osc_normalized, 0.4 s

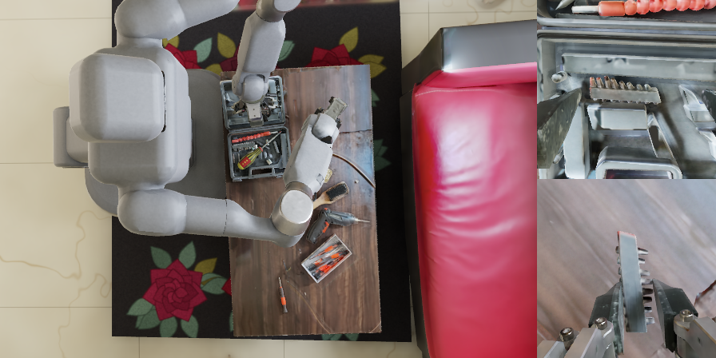R 482 69 66, 17 25 -95, 83 -56 0, 25. L 233 76 74, 1 -17 -99, -99 -14 1, 88. Camera 327 -140 1992, -3 0 -100, 100 -1 -3

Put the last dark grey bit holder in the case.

[0.000, 0.000, 0.000, 0.000, 0.000, 0.000, 1.00, 0.024, 0.059, -0.055, -0.007, -0.009, -0.074, -1.00]
